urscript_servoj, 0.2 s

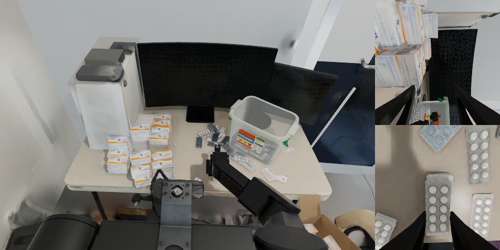R joints -41 18 57 -72 -45 -43 71, 515 -145 32, 24 -4 -97, -2 -100 3, 33. L joints -6 -3 -29 106 90 12 40, 403 99 160, 98 19 -4, 4 -2 100, 56. Camera -124 -22 945, 73 2 -69, 4 -100 1
servoj([-0.7082, 0.3117, 1.0008, -1.2495, -0.7774, -0.7472, 1.2360]) # right
rq_move(171) # right
servoj([-0.0989, -0.0598, -0.5109, 1.8580, 1.5793, 0.2155, 0.7051]) # left
rq_move(113) # left

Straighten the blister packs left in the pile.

servoj([-0.7210, 0.3094, 1.0045, -1.2375, -0.7705, -0.7486, 1.2324]) # right
rq_move(183) # right
rq_move(111) # left
